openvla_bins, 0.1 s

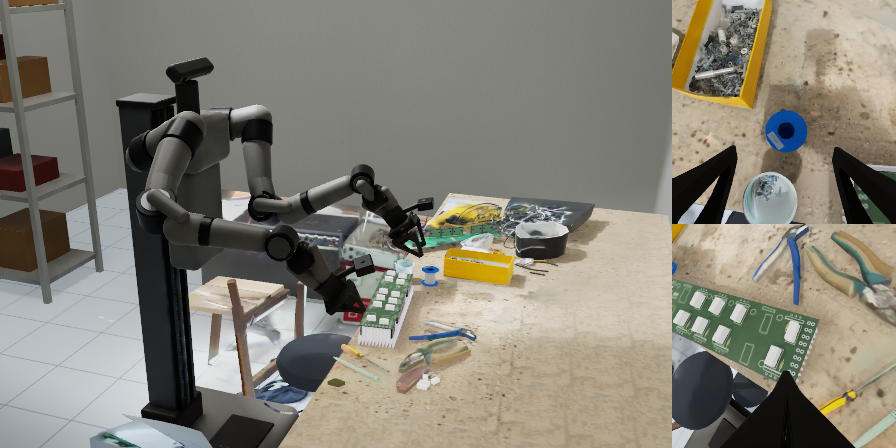R 55 191 1630, 66 54 52, 15 58 -80, 0. L 227 64 1961, 63 76 15, -20 34 -92, 74. Camera 833, 0 -94 -34

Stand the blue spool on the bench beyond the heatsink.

127 129 127 129 129 129 0 128 128 129 129 127 129 213
